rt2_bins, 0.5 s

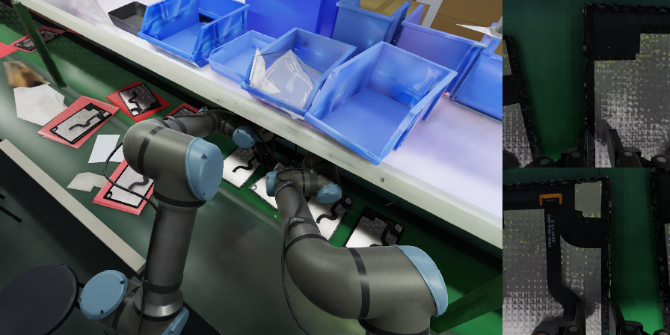R 675 131 20, 3 23 -97, -13 -97 -23, 23. L 691 268 20, -4 -23 -97, -12 -97 23, 21. Camera 51 -115 975, 50 37 -78, 59 -80 0

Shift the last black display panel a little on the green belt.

0 128 127 128 128 129 146 191 118 127 128 128 127 146 194
